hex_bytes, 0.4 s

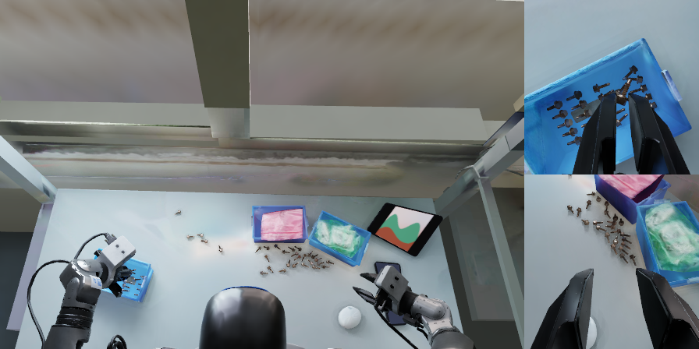R 241 900 184, -69 54 48, 58 2 81, 31. L -307 956 220, 29 93 25, 73 -5 -68, 9. Camera 1031, 2 89 45, 100 -2 0

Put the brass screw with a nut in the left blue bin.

8008008008008008009D27507E191985A7FF724FFF
